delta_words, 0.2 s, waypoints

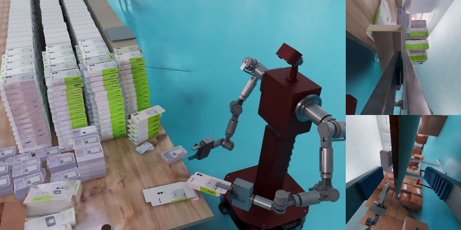R 119 1411 1634, -72 -21 -66, -27 96 -1, 73. L 225 1230 1187, -84 7 54, -5 -100 4, 2. Base. Head 0 54. Camera 1339, 0 56 83, 100 0 0

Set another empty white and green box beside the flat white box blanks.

R left 1 up 3 near 4 tipnear 6 cw 3 tipright 5 open 1 L right 0 close 1
